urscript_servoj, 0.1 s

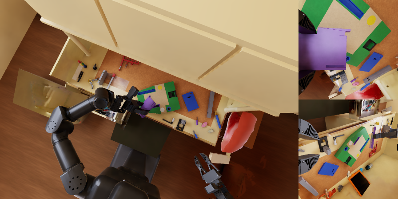R joints 37 -34 -56 -143 -17 20 76, 310 -321 219, 55 63 -54, 83 -39 40, 30. L joints -69 57 -67 -100 127 56 19, 457 84 120, 18 -69 -70, -41 -70 58, 72. Camera 413 46 1126, 11 4 -99, 38 -93 0
servoj([0.6417, -0.5874, -0.9773, -2.4957, -0.3020, 0.3429, 1.3296]) # right
rq_move(173) # right
servoj([-1.2058, 0.9876, -1.1695, -1.7458, 2.2179, 0.9725, 0.3329]) # left
rq_move(61) # left

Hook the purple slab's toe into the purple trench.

servoj([0.6310, -0.6133, -0.9530, -2.4929, -0.2927, 0.3311, 1.3231]) # right
rq_move(174) # right
servoj([-1.1880, 0.9877, -1.1649, -1.7677, 2.2227, 0.9503, 0.3189]) # left
rq_move(171) # left
